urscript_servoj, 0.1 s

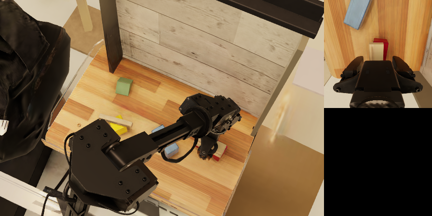R joints -24 19 20 1 49 -110, 299 -133 58, 1 -1 -100, 100 -8 1, 51. Camera 9 -160 886, 35 16 -92, 42 -91 0
servoj([-0.4109, 0.3363, 0.3522, 0.0106, 0.8611, -1.9247])
rq_move(3)

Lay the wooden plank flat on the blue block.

servoj([-0.4048, 0.3504, 0.3624, 0.0143, 0.8435, -1.9227])
rq_move(70)
